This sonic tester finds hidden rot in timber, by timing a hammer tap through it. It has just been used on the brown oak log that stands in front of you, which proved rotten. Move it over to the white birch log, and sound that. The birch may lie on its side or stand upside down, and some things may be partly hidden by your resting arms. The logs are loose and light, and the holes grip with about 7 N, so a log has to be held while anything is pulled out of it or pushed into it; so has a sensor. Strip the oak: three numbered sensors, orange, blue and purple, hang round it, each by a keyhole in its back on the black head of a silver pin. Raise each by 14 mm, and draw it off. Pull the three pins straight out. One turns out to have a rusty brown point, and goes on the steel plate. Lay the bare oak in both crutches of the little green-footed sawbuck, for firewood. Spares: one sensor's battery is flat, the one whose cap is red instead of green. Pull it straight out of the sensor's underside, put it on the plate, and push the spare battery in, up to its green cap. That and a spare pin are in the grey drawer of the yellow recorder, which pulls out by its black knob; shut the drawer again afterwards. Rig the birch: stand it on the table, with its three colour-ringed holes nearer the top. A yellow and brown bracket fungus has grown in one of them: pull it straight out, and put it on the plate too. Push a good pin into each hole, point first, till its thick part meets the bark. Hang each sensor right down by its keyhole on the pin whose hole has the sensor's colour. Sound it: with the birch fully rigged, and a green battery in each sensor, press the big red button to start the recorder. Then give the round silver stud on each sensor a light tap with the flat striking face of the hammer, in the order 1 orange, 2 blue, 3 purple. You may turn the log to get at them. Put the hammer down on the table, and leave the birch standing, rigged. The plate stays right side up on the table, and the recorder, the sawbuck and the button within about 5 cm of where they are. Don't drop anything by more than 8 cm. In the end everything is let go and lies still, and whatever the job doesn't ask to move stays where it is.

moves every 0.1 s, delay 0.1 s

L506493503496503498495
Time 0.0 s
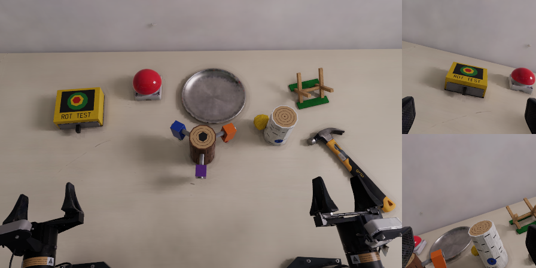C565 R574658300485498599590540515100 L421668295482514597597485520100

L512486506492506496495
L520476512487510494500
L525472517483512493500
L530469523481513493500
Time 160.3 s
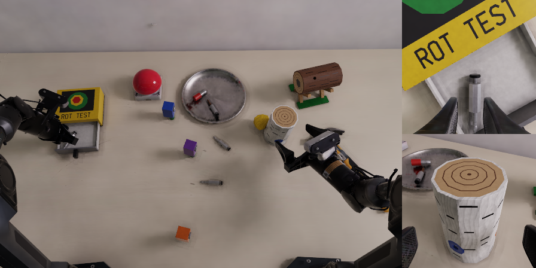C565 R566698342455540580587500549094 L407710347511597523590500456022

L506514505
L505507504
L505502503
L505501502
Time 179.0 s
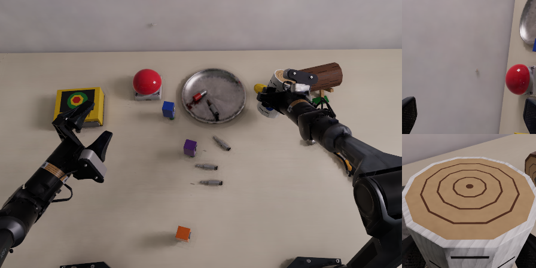C565 R555691373483566573594532492070 L450659333548513587508598481097

R465456497493507519490 L514512499512509511500
R463457494493504519490 L513507503510506507500
R467461494495501516490 L511504505507504503500
R467461491496500516490 L512502509504502500500
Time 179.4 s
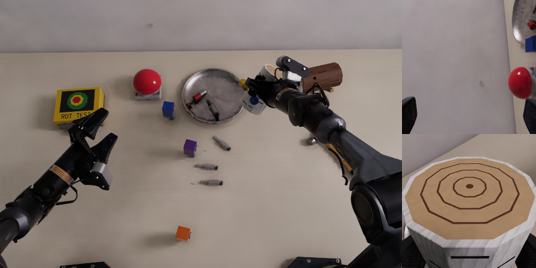C565 R545684370477571566587546481070 L453662333554511584495599491097

R466459489496499515490 L513501513
R468458489496499514490 L512500515
R467457487496499514490 L509498514
R467457485496498514490 L506499512
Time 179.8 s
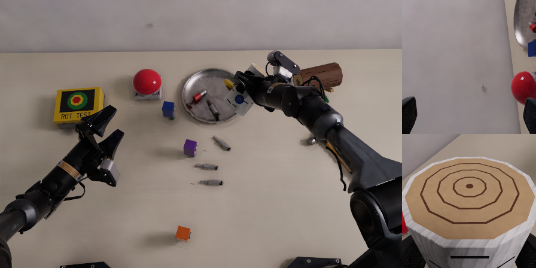C565 R532677365465574557579557475070 L457663336555509583494600493097

R466456483495498515490 L505500510
R477463489498499511490 L504500508
R475466490498498511490 L503501505
R470467490497496512490 L502501504
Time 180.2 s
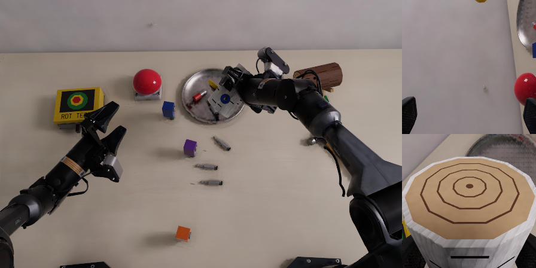C565 R522671360455574550573563472070 L458663338555508583494600494097

R466467489496495513490 L502501504
R460475494495494513490 L502501504
R457484498495493513490 L502500504
R455490502495493513490 L502499503
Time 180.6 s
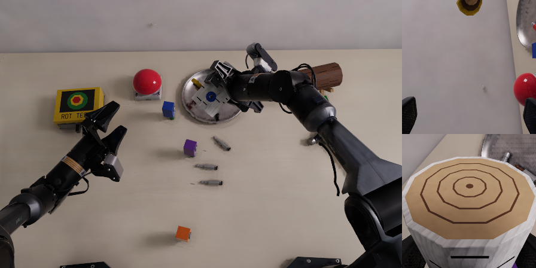C565 R510666358443571541566569471070 L458663339555509583494600493097

R469490502497495510490 L501499502
R469489501497495510490
R464487501497494511490
R457487501497492513490
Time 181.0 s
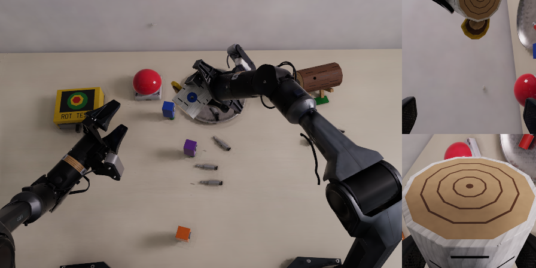C565 R499669359435568533560573468070 L458663339555509583495600493097

R468486500498494510490
R467487497498493511490
R464486496497493513490
R459486496497492514490
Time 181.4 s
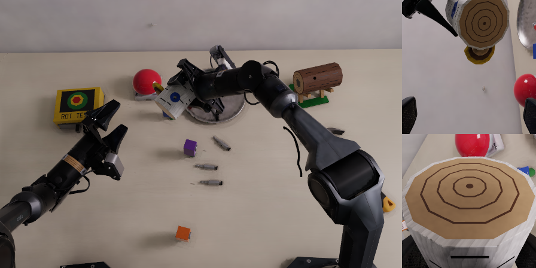C565 R487671358426563524555577468070 L458663339555509583495600493097

R460486495496492514490
R463484492497492513490
R468483492498493512490
R474481493499494511490
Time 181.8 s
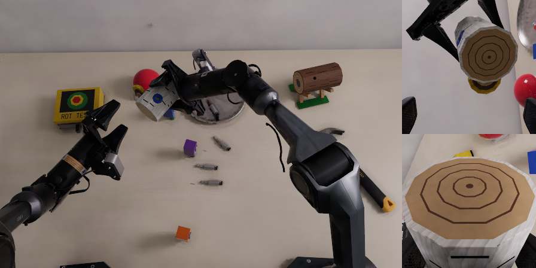C565 R475673357418555515548581466070 L458663339555509583495600493097

R480480494499494510490
R487479495500496508490
R489479495501496507490
R490479495501496507490
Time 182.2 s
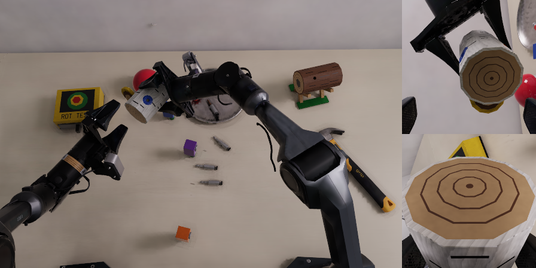C565 R470674357414550512544583465070 L458663339555509583495600493097

R490479495501496507490
R489479494501496507490
R488479493501496507490
R488479493501496507490
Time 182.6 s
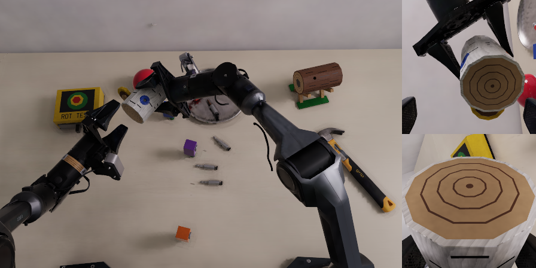C565 R468674357413548510542584464070 L458663339555508583495600493097

R491478494501496506490
R495478494501497505490
R497478495502498504490
R498477496502498504490
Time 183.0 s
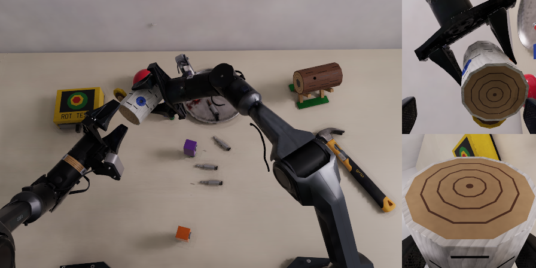C565 R466674356412546508541584464070 L458663339555508583495600493097

R498478496502498504490
R499478496502498504490
R499480496502498503490
R499483497502499503490
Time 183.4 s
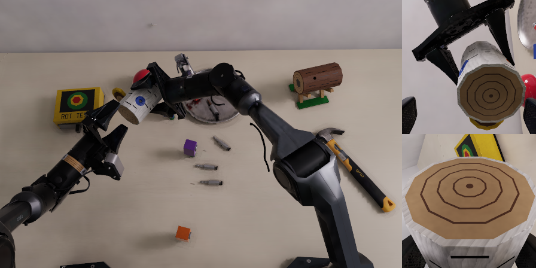C565 R465672355411545507540585465070 L458663339555508583495600493097

R500487498
R500493500
hold
R501503500
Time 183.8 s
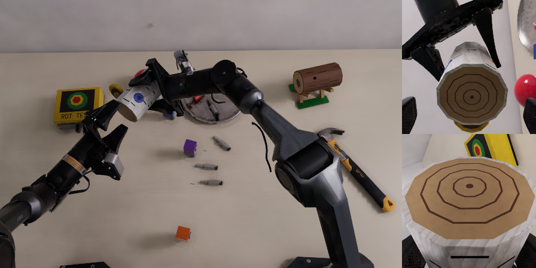C565 R465668355410542507538586466070 L458663339555508583495600493097

R500503500
R500503500
R500503500
R501502500
R500502500
R500502500
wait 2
L503501504
L507502509
L511502514
L512503518
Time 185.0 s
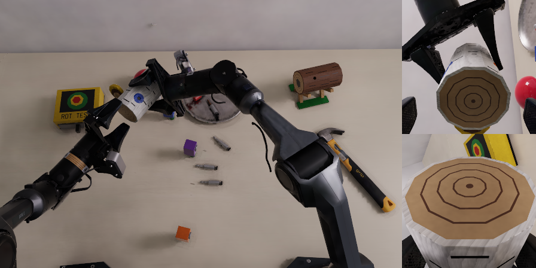C565 R465668355410542507538586466070 L461663341555507583496600494097

L508504515
L505504510
L502505505
L500504502
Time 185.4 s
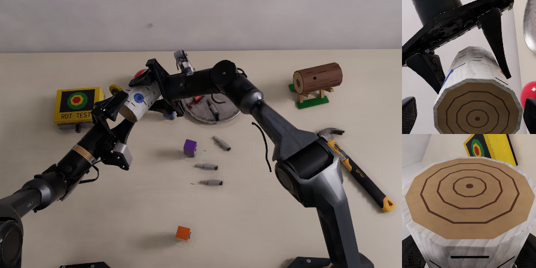C565 R465668355410542507538586466070 L463663345555507583497600494097

L499504501499500502460
L499504501499500502460
L499504501499500502468
L500500501501500501481
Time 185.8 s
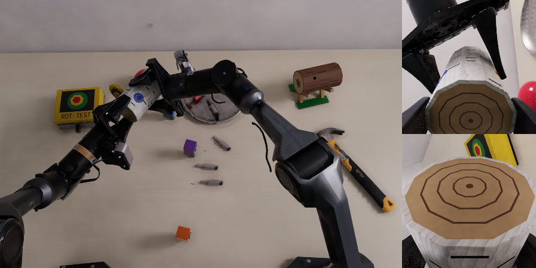C565 R465668355410542507537586466070 L463664345555508583496600493070

L500500500501500501481
L500500500501500501480
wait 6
R500501500500500499526
R500501500500500499526
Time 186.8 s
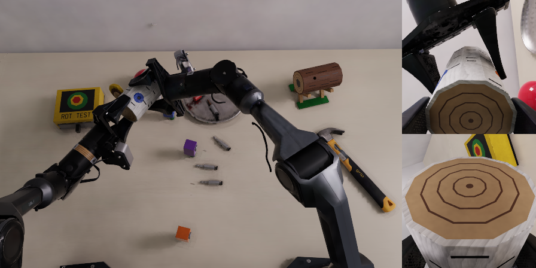C565 R465668355410542507537586466076 L463665346555508583495600493070

R500501500500500499519
R501503500 L501493499501500497490
R501503500 L501491499501501496490
R500503500 L501492499501501497490
